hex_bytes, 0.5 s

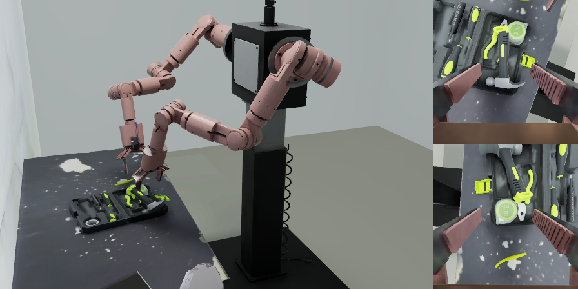R -309 749 1734, 15 93 -33, -91 0 -41, 80. L -251 740 1603, -24 88 40, 75 -10 66, 80. Base. Camera 850, 0 34 94, 100 0 0

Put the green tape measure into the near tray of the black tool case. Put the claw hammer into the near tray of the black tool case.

7917EE59A7FB7F77F60157EE7EE5808017FB815000800800800
